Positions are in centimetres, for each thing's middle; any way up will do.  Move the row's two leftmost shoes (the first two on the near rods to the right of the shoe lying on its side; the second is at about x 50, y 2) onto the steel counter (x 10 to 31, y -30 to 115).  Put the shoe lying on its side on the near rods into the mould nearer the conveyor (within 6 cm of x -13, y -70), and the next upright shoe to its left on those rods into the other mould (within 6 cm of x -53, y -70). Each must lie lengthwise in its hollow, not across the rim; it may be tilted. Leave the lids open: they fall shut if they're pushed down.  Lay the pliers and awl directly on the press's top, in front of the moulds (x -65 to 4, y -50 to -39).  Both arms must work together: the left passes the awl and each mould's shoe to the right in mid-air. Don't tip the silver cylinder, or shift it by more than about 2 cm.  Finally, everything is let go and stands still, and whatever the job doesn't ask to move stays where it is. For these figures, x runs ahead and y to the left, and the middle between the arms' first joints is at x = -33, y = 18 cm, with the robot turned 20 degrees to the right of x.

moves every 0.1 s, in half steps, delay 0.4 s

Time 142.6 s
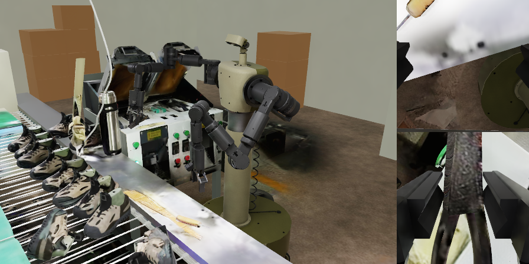C520 R395681776488596476408498538032e452598847 L495693587503600504466497594079e540657582

hold
hold
hold
R500512500
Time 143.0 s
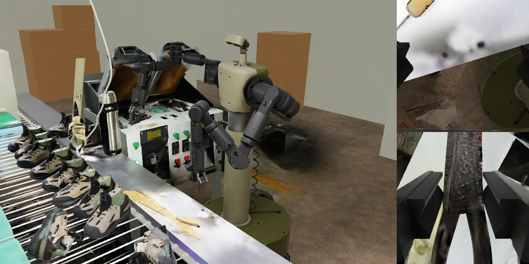C520 R395681785484594470412500547032e460596859 L495693587503600504466497594079e540657582

R500524500
R501528502
R500526500
R500524500
R500522500
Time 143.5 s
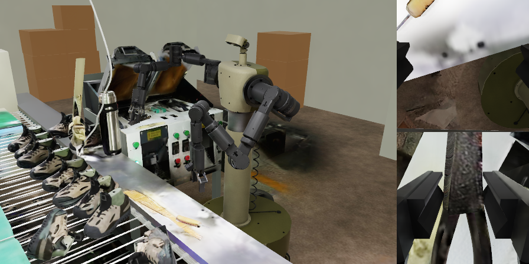C520 R395682785484594470412500547032e460596859 L495693587503600504466497594079e540657582

R500512500500500500524
R498504501500500500524
R498502501500500500523
R501500502500500500508
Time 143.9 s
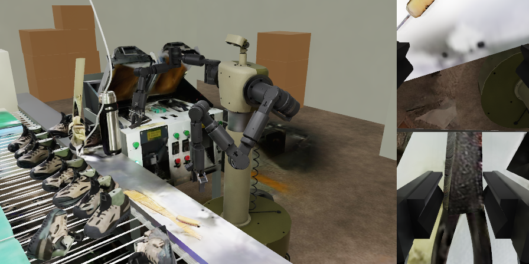C520 R396688785485594470412501548032e459598859 L495693587503600504466497594079e540657582

hold
hold
hold
R500490500
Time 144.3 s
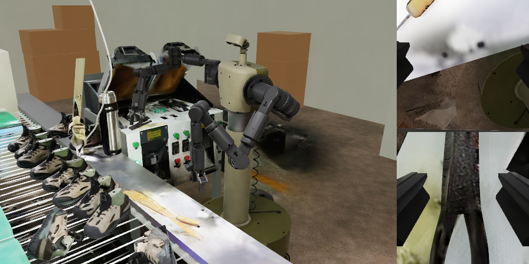C520 R395689785484594470412501548055e459598859 L495693587503600504466497594079e540657582

R500478500
R500472500
R500470500
R500470500
R500472500
R500472500
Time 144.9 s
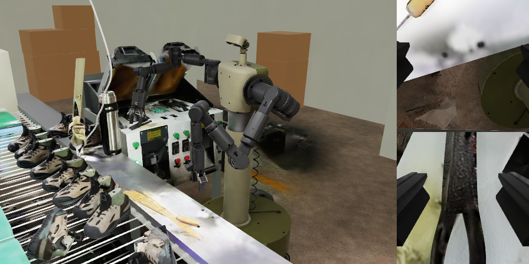C520 R395686785484594470412500547055e459597859 L495693587503600504466497594079e540657582

R500482500
R500494500
hold
hold
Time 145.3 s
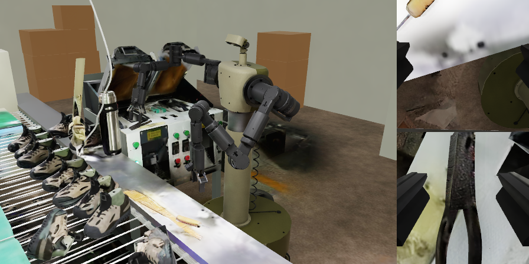C520 R395680785484594470412500547055e460596859 L495693587503600504466497594079e540657582

hold
L497500499e503500497
L491504491499506503500e509496485
L484508483497512508500e518494472
L476510476496516511500e528490459
L472514471495522513500e536484447
L471516469496526515500e545478439
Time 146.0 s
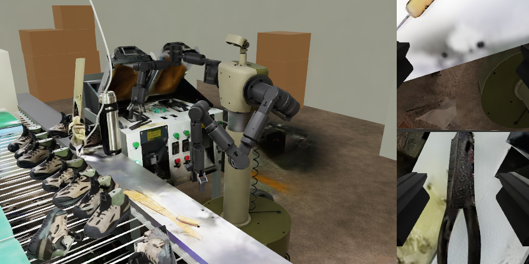C520 R395678785484594469412500547055e460595859 L495693587503600504467497594079e540657581

L476518469495530513500e550470434
L480522469495532513500e555464432
L487524471497532512500e562456431
L495526474498532510500e563448435
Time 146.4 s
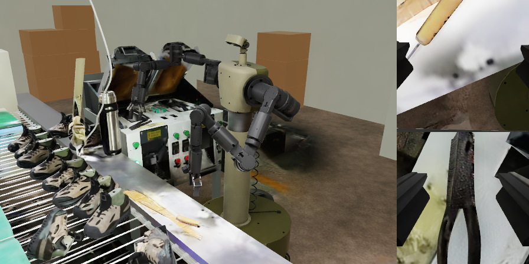C520 R395678785484594469412500547055e460595859 L489696581494600501482498598079e547654572

L503526477498532510500e565442439
L513528479500530509500e567436444
L521528482501528506500e563432450
L527526482502526505500e560430458
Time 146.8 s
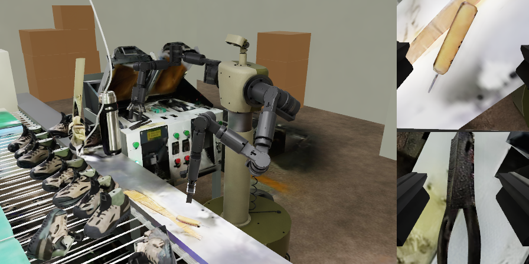C520 R395678785484594469412500547055e460595859 L485700576485599501506500600079e558646558

L531522482502522505500e557430466
L531518482502516505500e551432473
L529514483502514505500e543438479
L528510483502510504500e537446486
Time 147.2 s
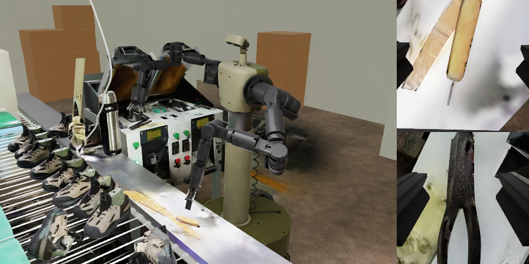C520 R395678785484594469412500547055e460595859 L488706572479598505529501596079e571632547

L524508485503506503500e528456490
L517504490502504504500e521466493
L512502493e512480497
L505502496e502494499
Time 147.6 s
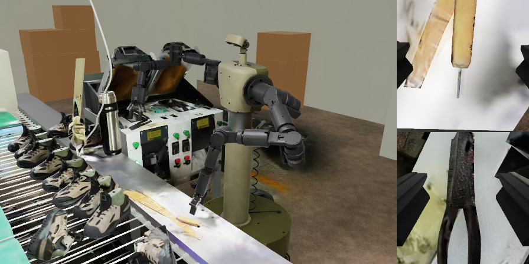C520 R395678785484594469412500547055e460595859 L494709568476597510541501591079e582619542

L500500500
hold
hold
hold
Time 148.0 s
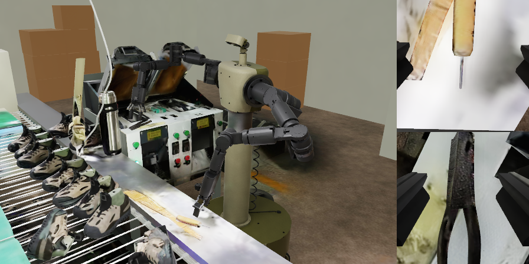C520 R395678785484594469412500547055e460595859 L497710567475596511544501590079e586613540

L496512502500504500471
L493522503500504500471
L491526504502504499478
L488526503
L491524504500502500505
L493524505
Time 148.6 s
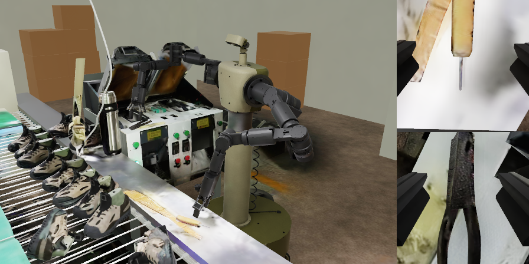C520 R395678785484594469412500547055e460595859 L496712567475596512545501589062e585614541

L493526503
L491526504
L492526506
L493524505500502500500
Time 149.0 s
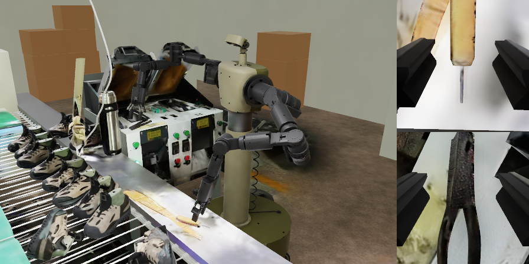C520 R395678785484594469412500547055e460595859 L494717568476596513547500588047e583618541

L496514502
L496512502
L496516502
L497514503
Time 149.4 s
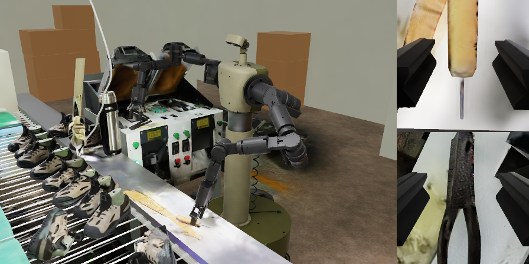C520 R395678785484594469412500547055e460595859 L493722568476596513547500588047e581622542

L498506501500500500460
L500500500500500500460
L500500500500500500463
L500500500500500500474
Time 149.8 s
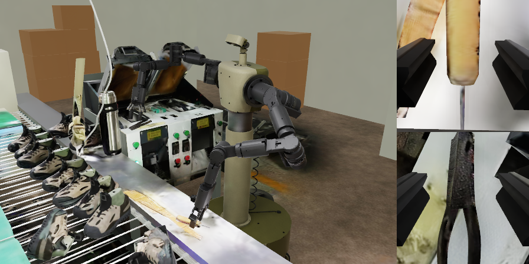C520 R395678785484594469412500547055e460595859 L492725569476596513548500588047e580624543

L500500500500500500474
L500500500500500500474
L500488500
L500476500
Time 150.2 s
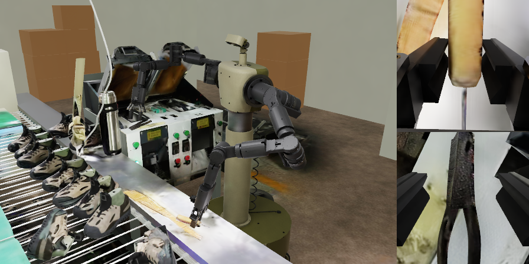C520 R395678785484594469412500547055e460595859 L492726569476596513548500588026e580625543

L500472500
L500472500
L499472498
L499478498
L498490501
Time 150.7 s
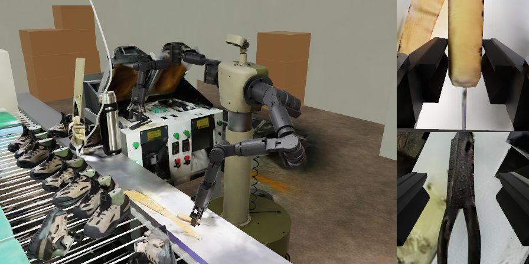C520 R395678785484594469412500547055e460595859 L492723569476596513548500588026e580623543

hold
hold
hold
L501500488498496501490e506496499
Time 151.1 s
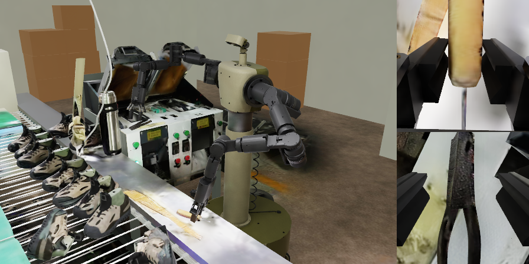C520 R395678785484594469412500547055e460595859 L492719569476596513548500588026e580621542

L507502457497488503490e523486497
L515502415492476508490e542470492
L522494377487466510490e555452491
L526480351481466513490e558434492
L525460343477470517490e551416497
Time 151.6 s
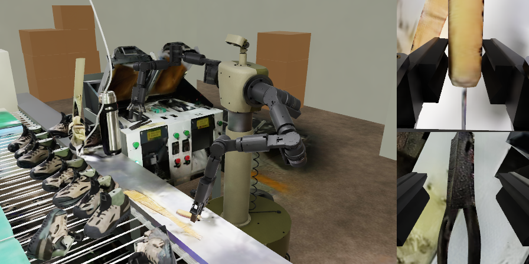C520 R395678785484594469412500547055e460595859 L492718567475596512546501589026e582619542

L515440351476476519490e538398501
L499424378476486519490e512388508
L474416417478500519490e486386513
L448416466483512516490e459390520
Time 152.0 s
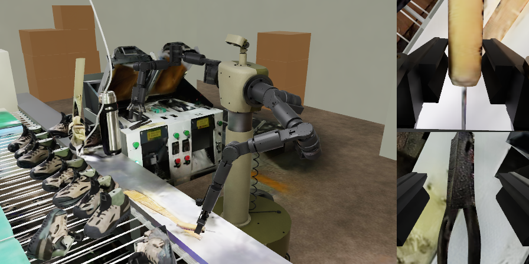C520 R395678785484594469412500547055e460595859 L496715540465594495522514596026e591608541

L436444528491524509490e433404525
L432466569498530505490e422422526
L437488595504532500490e418442527
L452504604507530497490e424460525
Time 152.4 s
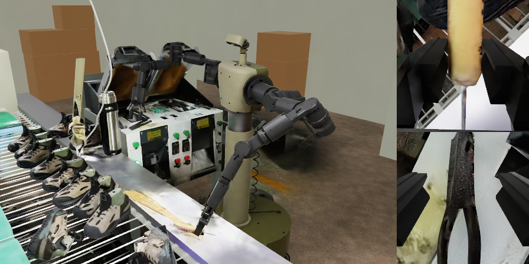C520 R395678785484594469412500547055e460595859 L492697518452585477511532594026e593586543

L467512593509522496490e439476520
L485512559505514496490e462488512
L495506524e488498503
L500502504
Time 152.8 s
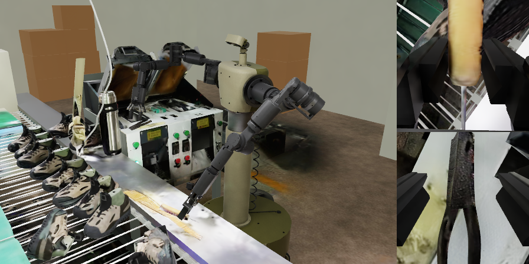C520 R395678785484594469412500547055e460595859 L478691533445583488529532590026e578571548

hold
hold
hold
L488492503499504503490e496498502
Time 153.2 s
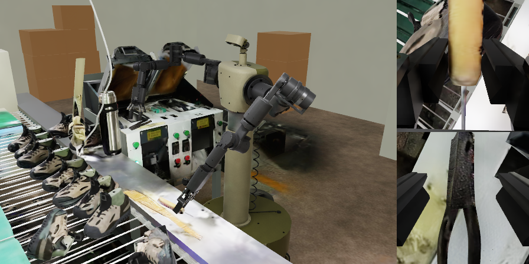C520 R395678785484594469412500547055e460595859 L475693543446584495537528589026e571568550

L454468509497510508490e481488511
L410438529495520513490e457476526
L377418568494534516490e433468541
L361416620497544512490e415468555
L366428682499554507490e401476568
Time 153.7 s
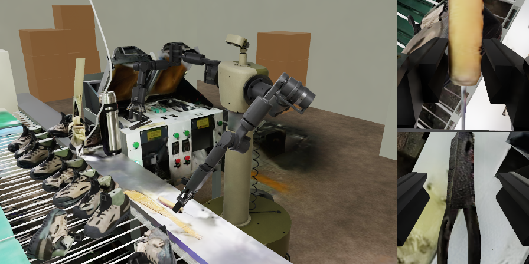C520 R395678785484594469412500547055e460595859 L473691544445583496538529588026e569567552

L393450742502564499490e391486579
L434478781508566488490e388498589
L486506799506566480490e392512596
L533526794505564472490e401524598
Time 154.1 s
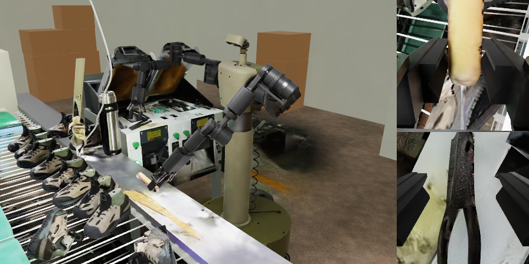C520 R395678785484594469412500547055e460595859 L446674563437577510556536575026e554562561

L570534767503558468490e411534596
L590536725502550469490e428538589
L592532678499538472490e445536574
L575524624497528479490e461530556
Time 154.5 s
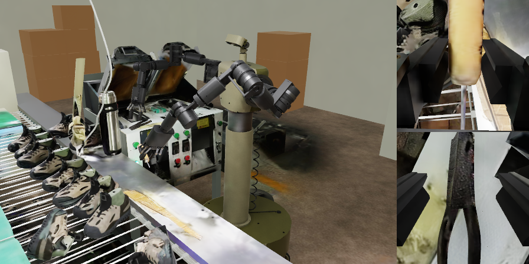C520 R395678785484594469412500547055e460595859 L436670623458581540587524543026e533562579

L548512569499518487490e478518534
L518504525500506496490e492506512
L502502505
hold
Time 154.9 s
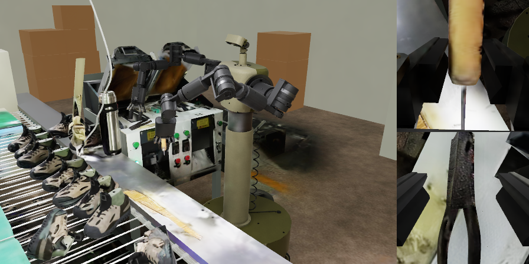C520 R395678785484594469412500547055e460595859 L453676667491586550599503512026e519569596

hold
hold
R499498492e496500495
R501494467500496500500e485496480
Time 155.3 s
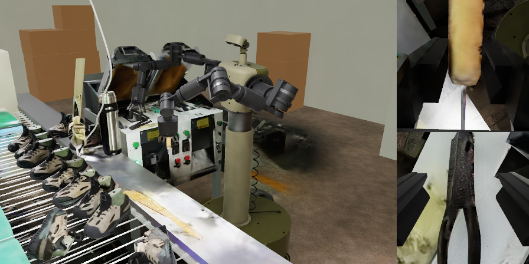C520 R395678785484594469412500547055e460595858 L457677672497587550600500507026e516571600

R504488435502490499500e471492458
R508482405502486499500e457488436
R516476377504482498500e452484416
R529472358505478498500e450482395
R546470342505476498500e454480380
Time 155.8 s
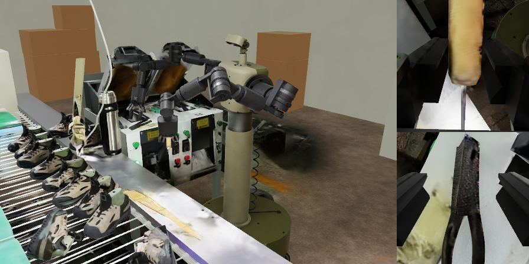C520 R395678780485594469411500545055e457594855 L457677672497587550600500507026e516571600

R563468335505474498500e462476370
R581470333508472499500e473474359
R598472336508474499500e487476353
R609474347509474500500e502476355
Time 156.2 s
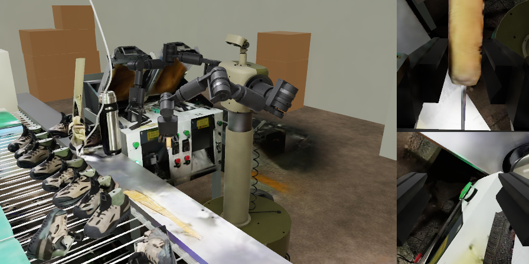C520 R400672754491595471406501533055e448591836 L457677672497587550600500507026e516571600

R619480362511474500500e516478357
R624486380511476500500e526482366
R621490398509478500500e535484382
R610494418509480500500e538488398
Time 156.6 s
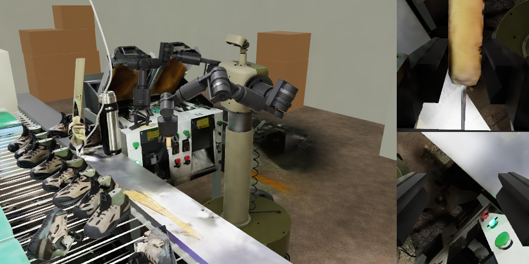C520 R418666719497597475401501515055e443586807 L457677672497587550600500507026e516571600

R596496440509484500500e535492417
R572498460507488501500e529494441
R542500477503494501500e519496468
R516500491e506498489
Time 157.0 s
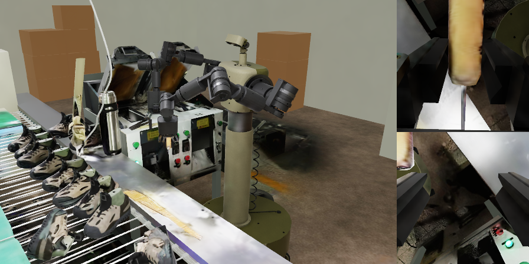C520 R443664696501598482400500498055e448582782 L457677672497587550600500507026e516571600

hold
hold
hold
hold
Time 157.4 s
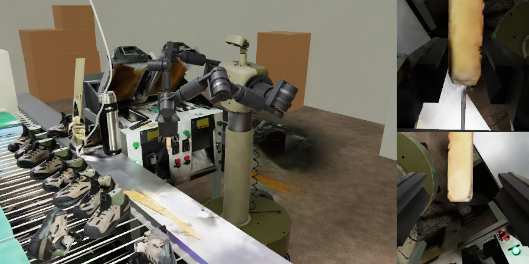C520 R456663688501599486400500491055e454581770 L457677672497587550600500507026e516571600

R502508499
R502516499
R502518499500502500500
R502516499
R501514497
R501512497
R502512499500502500500
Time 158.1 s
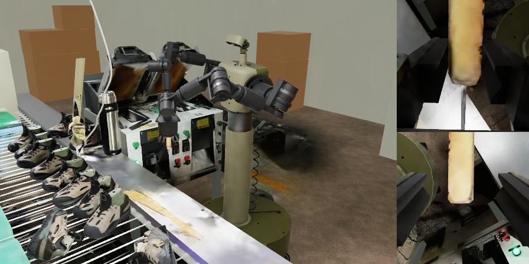C520 R456665688501599486400500492055e454582770 L457677672497587550600500507026e516571600

R500510500
R500510500
R500510500
R500508500500502500500
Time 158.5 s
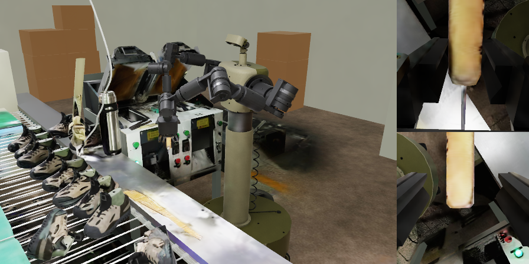C520 R456667688501599486400500493055e453583770 L457677672497587550600500507026e516571600

R500506500
R500506500
R502506499e498514496
R502506499e498514496
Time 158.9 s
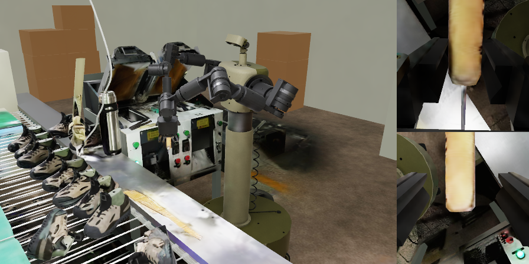C520 R456669688501599485400500494055e453584770 L457677672497587550600500507026e516571600

R500506500
R500504500
R500504500
R500506500
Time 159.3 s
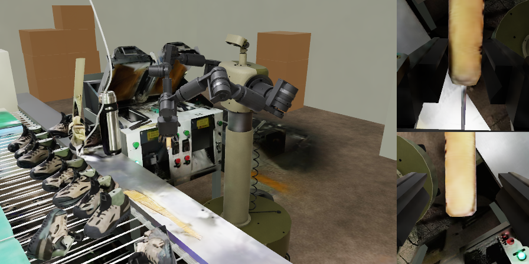C520 R456671687501599485400500494055e453586770 L457677672497587550600500507026e516571600

R502506499500502500500
R500504500
R500504500
R500506500
